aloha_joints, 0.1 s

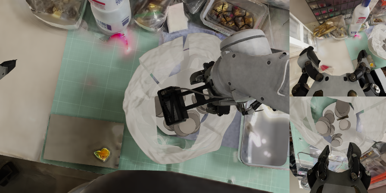R joints 20 -73 -48 -92 -28 -33 27, 377 -71 85, -5 16 -99, 89 46 3, 58. L joints 109 -80 -123 -133 51 -29 -60, 360 351 233, 80 -20 -56, -25 -97 0, 120. Camera 184 22 1030, 17 3 -98, 19 -98 0
[1.899, -1.393, -2.141, -2.330, 0.892, -0.504, -1.052, 1.00, 0.343, -1.283, -0.830, -1.598, -0.486, -0.582, 0.465, 0.49]

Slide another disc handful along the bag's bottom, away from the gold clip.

[1.899, -1.393, -2.141, -2.330, 0.892, -0.504, -1.052, 1.00, 0.346, -1.265, -0.811, -1.611, -0.332, -0.502, 0.534, 0.48]
